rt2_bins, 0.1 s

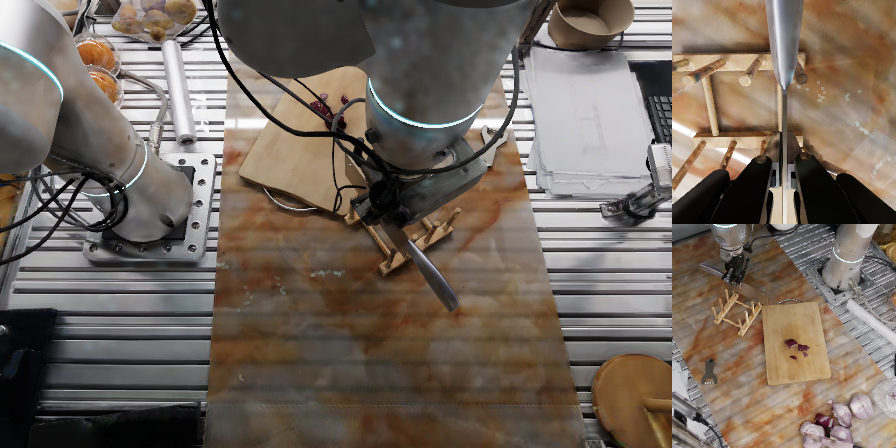R 433 -77 137, -1 -1 -100, -84 -54 1, 3. Camera 360 -315 723, -1 36 -93, 100 1 -1

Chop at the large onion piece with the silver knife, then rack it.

0 127 128 137 128 128 128 255
